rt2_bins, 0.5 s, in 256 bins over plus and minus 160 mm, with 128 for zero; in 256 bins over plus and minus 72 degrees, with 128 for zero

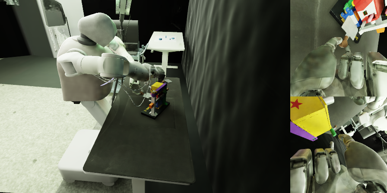R 476 83 250, -2 62 -78, -99 -10 -5, 29, tips -52 -76 196, -49 -112 195, -28 -79 96, -7 -84 89, 10 -90 78. L 348 120 83, 75 -44 -50, -50 -87 2, 22, tips -42 79 193, -41 109 193, -25 77 97, -6 79 93, 13 85 83. Camera 473 -1095 816, -6 84 -53, 100 7 0

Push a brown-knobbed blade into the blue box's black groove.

0 128 128 128 128 128 128 172 128 128 128 128 128 128 128 128 128 128 128 128 128 128 128 133 125 128 129 128 128 255 128 128 128 128 128 128 128 128 128 128 128 128 128 128 128
